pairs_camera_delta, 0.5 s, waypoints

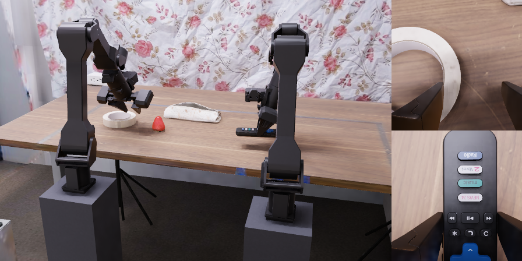R 192 -1 1314, -34 88 34, 11 -32 94, 36. L -215 -68 1484, 23 57 79, 93 12 -36, 47. Camera 527, 0 -93 -36

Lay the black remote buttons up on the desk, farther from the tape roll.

R: position x=+160 y=-26 z=+26 rotation rx=+0.0 ry=+31.5 rz=+11.8 grip=-14 | L: position x=+80 y=+6 z=-57 rotation rx=-16.0 ry=-17.1 rz=-1.0 grip=+18
